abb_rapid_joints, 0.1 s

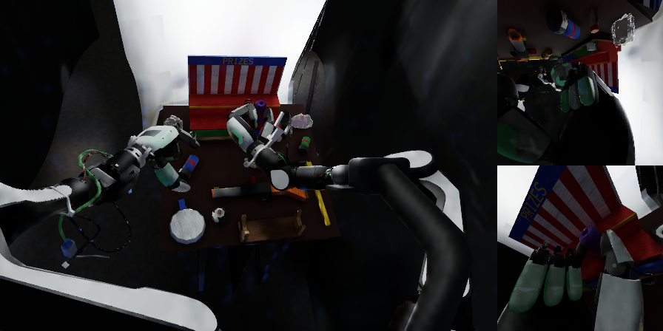R joints -36 -93 79 -147 -43 -19, 583 -65 112, 74 -43 -52, -52 -86 -3, 29, tips 46 98 68, 47 45 73, 21 76 6, 35 73 -11, 48 72 -25. L joints 51 -47 61 4 -41 16, 414 145 99, -21 -87 -44, 96 -27 7, 97, tips 27 -131 74, 27 -7 78, 20 -73 13, 36 -71 1, 49 -73 -16. Camera -34 159 800, 52 -20 -83, -16 -98 13
T_ROB_R: MoveAbsJ [-35.5,-92.6,79.3,-147.3,-43.4,-18.7], vmax, fine, tool0;
T_ROB_R: g_MoveTo 29.4;
T_ROB_R: Set_thumb [45.8,98.3,68.0];
T_ROB_R: Set_index [47.3,44.6,72.8];
T_ROB_R: Set_middle [21.5,76.0,5.6];
T_ROB_R: Set_ring [34.6,73.5,-10.6];
T_ROB_R: Set_little [48.1,72.5,-25.0];
T_ROB_L: MoveAbsJ [51.1,-46.7,60.8,4.1,-40.7,16.3], vmax, fine, tool0;
T_ROB_L: g_MoveTo 97.0;
T_ROB_L: Set_thumb [26.5,-130.8,74.3];
T_ROB_L: Set_index [26.7,-7.3,78.5];
T_ROB_L: Set_middle [20.0,-73.1,13.4];
T_ROB_L: Set_ring [35.7,-71.5,1.3];
T_ROB_L: Set_little [48.9,-72.8,-15.9];

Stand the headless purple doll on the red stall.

T_ROB_R: g_MoveTo 58.8;
T_ROB_R: Set_thumb [45.3,103.6,69.1];
T_ROB_R: Set_index [47.3,40.0,74.2];
T_ROB_L: MoveAbsJ [53.0,-44.3,61.4,6.9,-42.7,11.9], vmax, fine, tool0;
